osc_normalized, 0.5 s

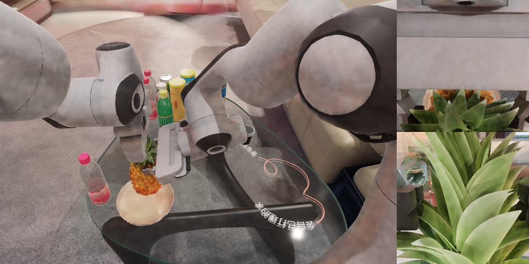R 412 120 221, 0 94 -34, 100 0 -1, 78. L 415 124 269, 0 -8 -100, -100 0 0, 48. Camera -93 9 760, 75 -5 -66, -7 -100 0

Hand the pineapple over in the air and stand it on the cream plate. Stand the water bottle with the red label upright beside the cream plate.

[0.001, -0.223, -0.003, 0.000, 0.000, 0.000, -0.99, 0.000, 0.000, 0.000, 0.000, 0.000, 0.000, -0.01]
